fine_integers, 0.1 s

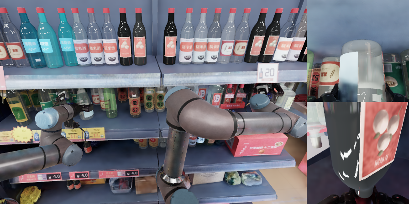R 377 -902 211, 68 -57 45, 64 77 1, 30. L 530 123 81, 91 -27 -31, 29 96 1, 74. Camera -360 -105 538, 87 -17 -46, -19 -98 0
37697,-90186,21120,3854,10502,-6135,3009,53032,12254,8057,2828,18669,-1930,7431

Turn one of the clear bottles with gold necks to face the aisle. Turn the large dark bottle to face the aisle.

37531,-90084,21030,1598,11061,-2521,3,52772,12493,8524,-619,18631,585,3448
